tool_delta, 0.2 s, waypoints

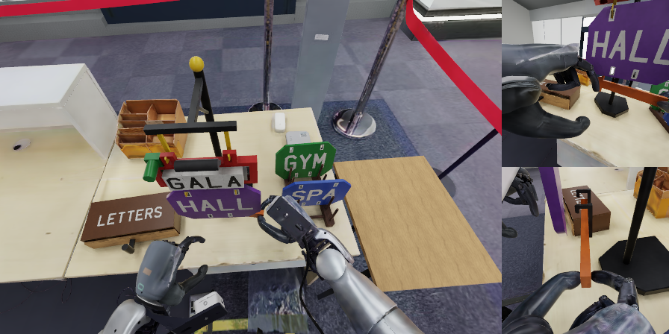R 2 517 223, -90 42 10, 13 4 99, 10, tips 71 115 116, 58 129 126, 38 110 68, 21 117 74, -1 120 70. L -126 513 130, 50 69 53, 7 58 -81, 49, tips 55 -86 138, 44 -153 138, 17 -115 74, -1 -124 83, -22 -128 77. Camera 638, -3 82 58, 100 3 0

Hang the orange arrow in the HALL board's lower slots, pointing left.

R503500505502498498490t500500500i500500500 L500499500500500500503t500500500i500501500r500500500l500500500
